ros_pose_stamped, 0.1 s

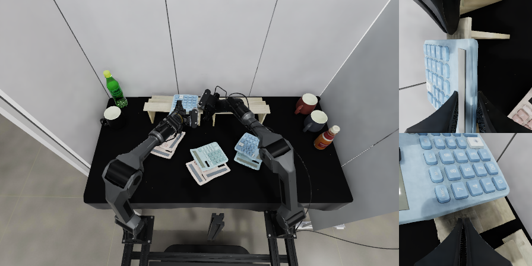R 505 16 131, 45 59 -67, 88 -43 21, 0. L 455 106 152, 70 -16 -70, -70 6 -71, 18. Camera -128 41 985, 50 -1 -87, -3 -100 -1
right_pose: {position: {x: 0.5053, y: 0.0165, z: 0.1315}, orientation: {x: -0.750, y: -0.521, z: -0.388, w: 0.127}}
right_gripper: {position: 0.0000}
left_pose: {position: {x: 0.4549, y: 0.1055, z: 0.1525}, orientation: {x: -0.609, y: 0.692, z: -0.316, w: 0.227}}
left_gripper: {position: 0.0178}

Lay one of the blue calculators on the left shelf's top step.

right_pose: {position: {x: 0.5010, y: 0.0153, z: 0.1168}, orientation: {x: -0.755, y: -0.527, z: -0.370, w: 0.127}}
left_pose: {position: {x: 0.4528, y: 0.1075, z: 0.1482}, orientation: {x: -0.610, y: 0.693, z: -0.311, w: 0.224}}
left_gripper: {position: 0.0363}
